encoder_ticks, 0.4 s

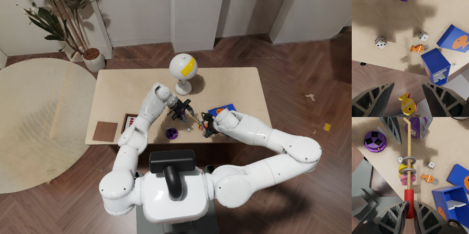R joints 38 -16 -54 -128 90 49 -9, 362 -208 167, 31 19 -93, 71 -70 9, 12. L joints 32 -92 -46 -42 -168 27 87, 450 -122 131, -29 -64 -71, 63 -69 36, 39. Camera -133 0 1251, 47 -3 -88, -6 -100 0
2481,1864,1431,596,3072,2610,1949,12,2413,1005,1527,1572,138,2361,3043,39

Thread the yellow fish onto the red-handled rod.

2595,1978,1373,627,2741,2655,2294,0,2278,932,1509,1891,119,2537,3045,40
